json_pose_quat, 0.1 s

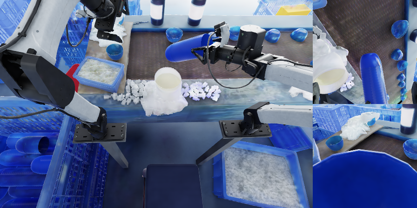R 280 -109 203, 65 70 -31, 68 -71 -19, 87. L 276 194 298, 40 -37 -84, 81 -28 51, 98. Camera -245 108 665, 49 -5 -87, -4 -100 3
{"right": {"position": [0.280, -0.109, 0.203], "rotation": [0.288, -0.769, -0.250, -0.513], "gripper": 0.087}, "left": {"position": [0.276, 0.194, 0.298], "rotation": [0.275, 0.798, 0.533, 0.066], "gripper": 0.098}}

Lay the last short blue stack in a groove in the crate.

{"right": {"position": [0.287, -0.099, 0.248], "rotation": [0.294, -0.718, -0.257, -0.576], "gripper": 0.073}, "left": {"position": [0.287, 0.181, 0.308], "rotation": [0.286, 0.792, 0.534, 0.080]}}
